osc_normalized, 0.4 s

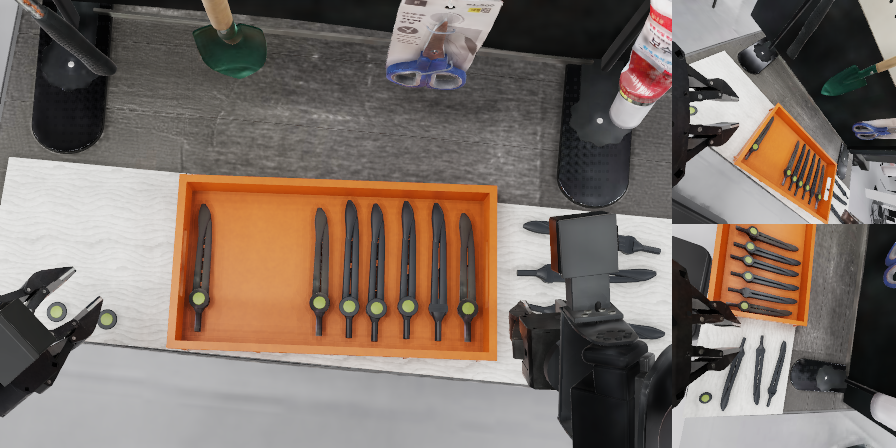R 406 -211 86, 37 5 -93, 15 -99 1, 30. L 382 231 123, 64 -34 -68, -65 -71 -26, 30. Camera 298 -21 950, 21 2 -98, 9 -100 0

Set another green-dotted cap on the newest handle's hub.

[-0.100, -0.324, -0.001, -0.043, 0.266, 0.050, 0.42, 0.000, 0.000, 0.000, 0.000, 0.000, 0.000, 0.42]
